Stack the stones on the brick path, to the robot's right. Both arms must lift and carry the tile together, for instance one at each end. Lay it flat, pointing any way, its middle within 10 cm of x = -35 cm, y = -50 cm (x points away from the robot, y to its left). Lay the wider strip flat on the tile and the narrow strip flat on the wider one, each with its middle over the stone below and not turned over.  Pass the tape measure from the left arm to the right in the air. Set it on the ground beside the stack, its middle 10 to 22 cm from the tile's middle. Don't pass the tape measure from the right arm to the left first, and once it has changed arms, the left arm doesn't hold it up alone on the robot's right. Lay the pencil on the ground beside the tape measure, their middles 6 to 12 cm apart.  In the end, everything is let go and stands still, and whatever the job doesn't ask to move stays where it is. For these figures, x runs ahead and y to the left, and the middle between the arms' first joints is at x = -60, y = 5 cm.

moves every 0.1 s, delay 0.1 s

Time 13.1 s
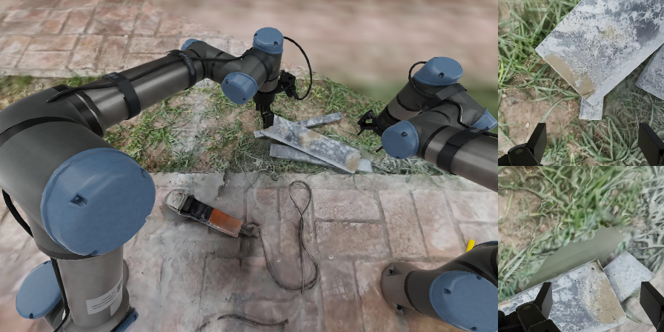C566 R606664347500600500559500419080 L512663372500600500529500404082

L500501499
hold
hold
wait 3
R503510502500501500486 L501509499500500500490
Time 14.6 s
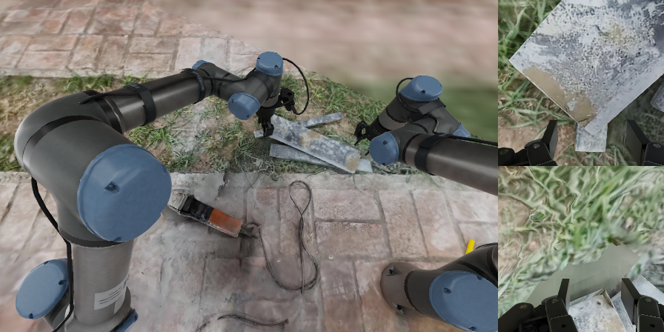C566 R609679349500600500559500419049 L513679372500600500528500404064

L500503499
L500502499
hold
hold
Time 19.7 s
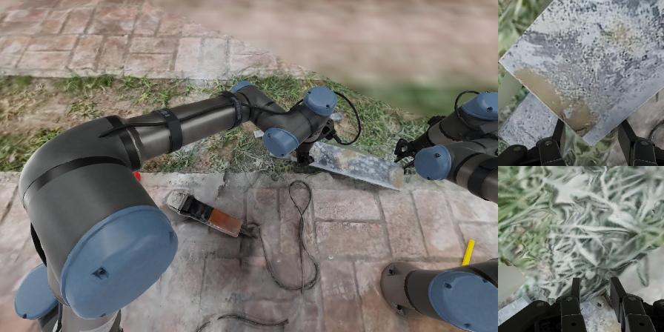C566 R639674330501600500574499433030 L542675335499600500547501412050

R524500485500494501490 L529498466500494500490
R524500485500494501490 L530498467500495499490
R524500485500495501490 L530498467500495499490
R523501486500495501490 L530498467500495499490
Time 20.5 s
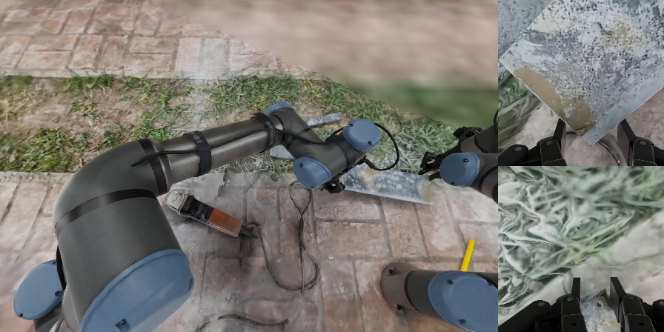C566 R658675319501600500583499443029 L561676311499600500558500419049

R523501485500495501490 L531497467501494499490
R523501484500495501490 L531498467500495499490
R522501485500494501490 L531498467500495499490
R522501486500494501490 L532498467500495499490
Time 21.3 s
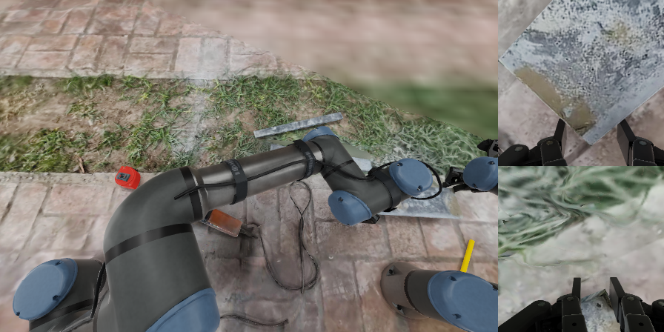C566 R676676308501600500589499455028 L580678287499600500569501427048

R499519498 L505515500
R498516498 L504512501
R497509499 L503505501
R497505499 L503501501
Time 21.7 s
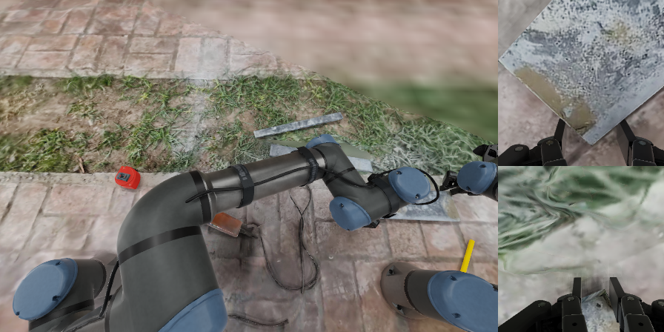C566 R677682307501600500589499455028 L582683286498600499569500428048

R497501499 L503498502
R497501500 L503498502
R497501499 L503497501
R497501499 L503497501
R497501499 L503497502
R497501500 L503497502
R497501500 L503497502
R497501500 L503497502
R497501500 L503497502
R497500500 L503497502
R497500500 L503497502
R497501500500500501526 L503497502501500498526
R497502500500500501526 L503498502501500498526
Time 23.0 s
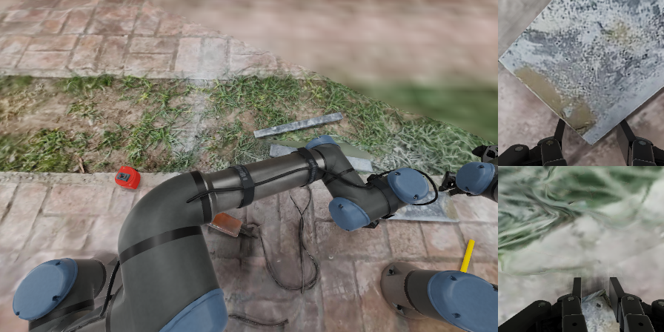C566 R677682307501600500589499455028 L582684286498600499569500428048

R497497500500500501526 L503492502501500498526
R499491500500500500515 L500486500500500500517
R496477501 L495472501500500500506
R494468502 L491461503
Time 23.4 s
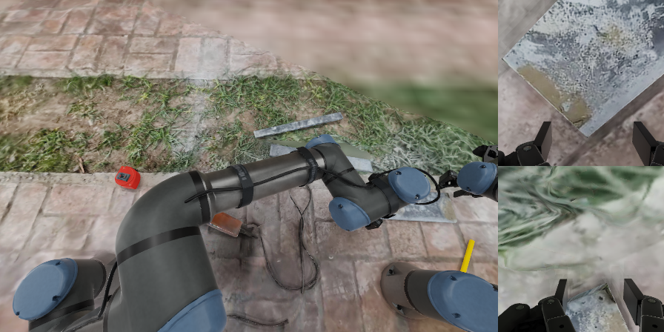C566 R676681307500600500589500455054 L582681286500600500569500428074

R476470509500507500500 L471462510499493500500
R459479514500515500500 L453472518497487501500
R443490519500520500506 L438480522496482502500
R442495517500520500506 L438481522496484501500
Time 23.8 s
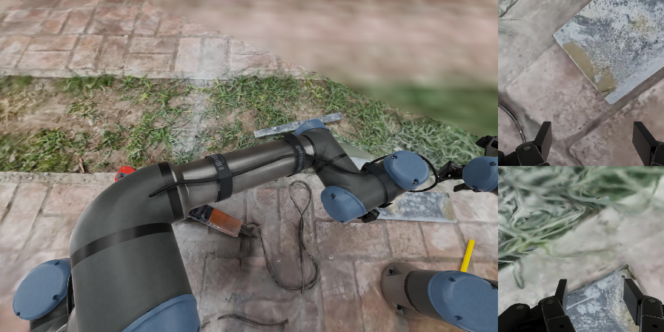C566 R667671310500600500584500446054 L571670289499600497576499435074

R441498517500520500508 L438483521496484501500
R441498517500520500500 L438484522496484501500
R441498518500520500505 L438484522496484501505
R441498517500520500500 L438484522496484501505
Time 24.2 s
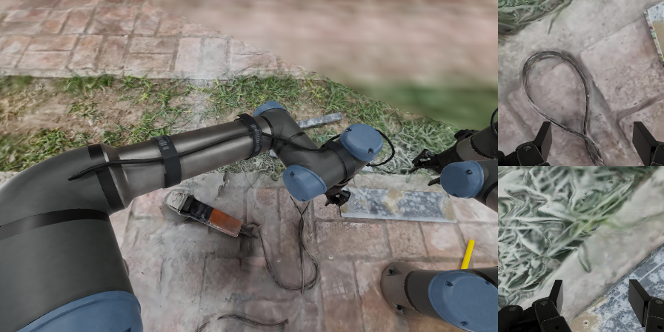C566 R646670317500600500568500426062 L549665297498600492587498451074

R441497518500521500506 L438484521496484501506
R441497518500520500500 L438484521496484501500
R441497519500520500506 L437485521496484501508
R441498518500520500500 L437484521496484501507
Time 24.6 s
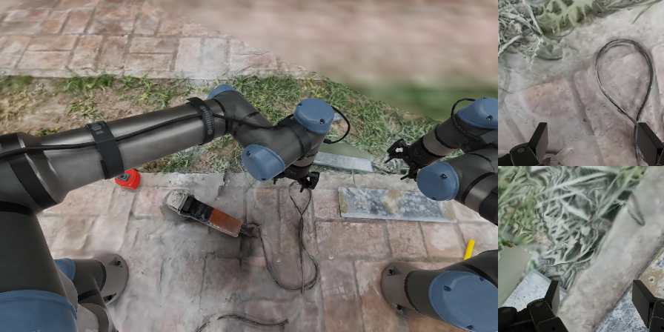C566 R625670324500600500547500412068 L527659305499599487595497469081

R440497518500520500505 L437485521496484501506
R440498518500520500500 L437484520496484501500
R440497519500520500506 L438485521496484501500
R441498518500521500500 L438485520496484501500
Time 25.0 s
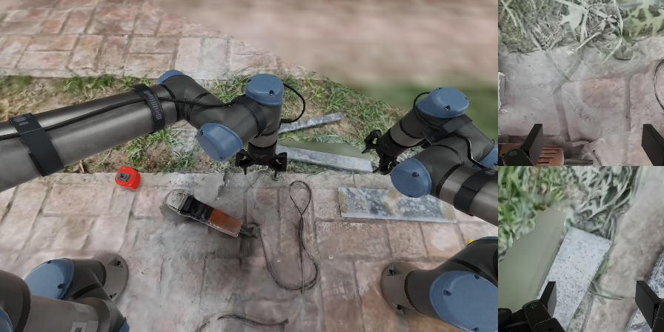C566 R603669330500600500523500403073 L505654313501598482599497489087

R441497518500520500506 L438485521496484501500
R441498518500520500500 L437485520496484501500
R443498517499519500505 L439485520497484501500
R446498516499518500500 L441486518497485501500
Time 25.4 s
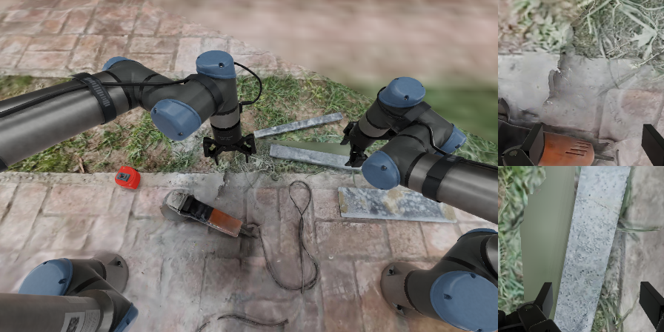C566 R583668337500600500498500400079 L483649320504597477600498509087

R458498512500514500500 L454489514497488501500
R469499509500510500500 L466492511497492501500
R485500504500505500500 L483496505499496501500
R493500502 L492498502
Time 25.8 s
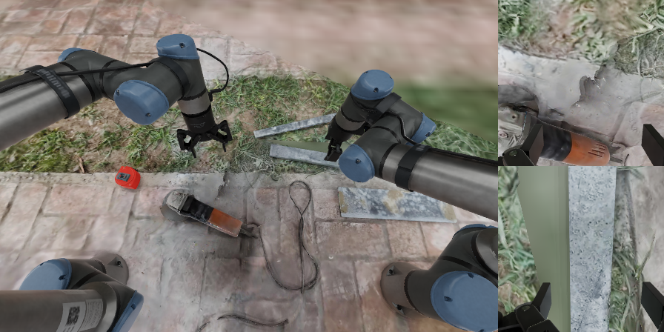C566 R569667342500600500481500402082 L468645325506597475597500523087

hold
hold
hold
R500507500
R501514500
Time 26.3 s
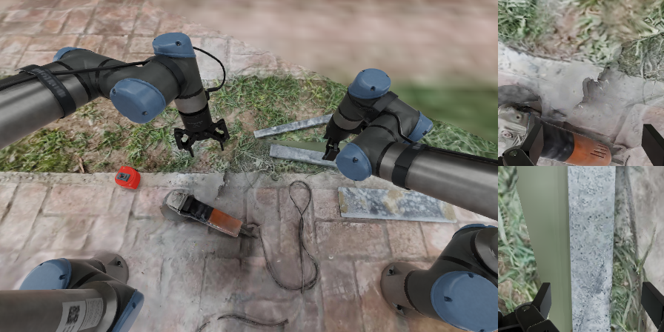C566 R568667342500600500480500402082 L467645326506597475597500524087

R503525499
R504530499
R504528499
R503521500
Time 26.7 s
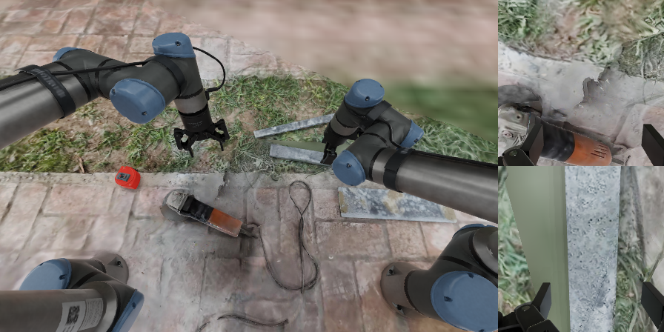C566 R569676342500600500480500402082 L467645326506597475597500524087

R502511500
R501505500
hold
hold
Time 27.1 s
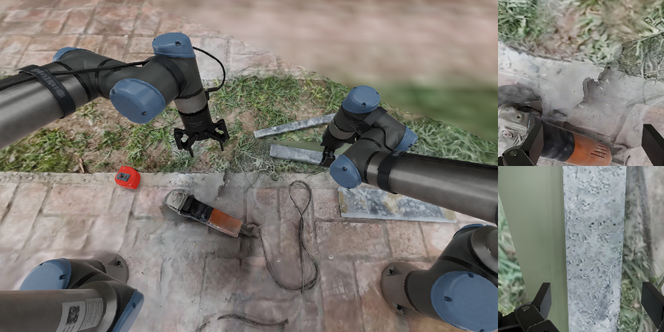C566 R569680342500600500480500402082 L467645326506597475597500524087

hold
R501503500496500500500
R501505500492500501500
R501507501490500502495
R500508501490500502495
R500510500494500501493
